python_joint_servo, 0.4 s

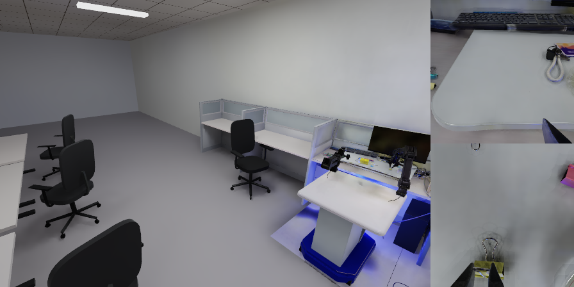R joints 24 113 90 -44 -1 18, 430 -118 94, 32 18 -93, 11 -98 -15, 13. L joints -2 2 1 -11 -5 -6, 241 319 137, 97 8 -24, 11 -99 9, 88. Camera -2413 -492 1150, 59 73 -35, 78 -63 0
right.servo_j([0.426, 1.977, 1.572, -0.761, -0.024, 0.313])
right.gripper.move(0.013)
left.servo_j([-0.032, 0.031, 0.013, -0.189, -0.082, -0.112])
left.gripper.move(0.088)

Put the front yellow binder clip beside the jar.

right.servo_j([0.428, 1.988, 1.571, -0.748, -0.009, 0.319])
right.gripper.move(0.028)
